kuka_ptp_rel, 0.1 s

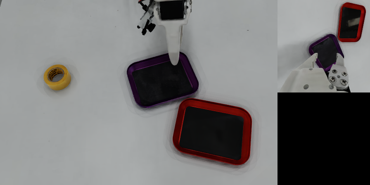R joints -9 -8 27 49 -22, 230 32 57, 35 5 -94, 90 -29 32, 41. Camera 465 -27 367, -47 -2 -88, 10 99 -8

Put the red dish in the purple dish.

PTP_REL {A1 -0.83, A2 8.04, A3 -9.92, A4 2.81, A5 -1.62}
GRIP(40.4)
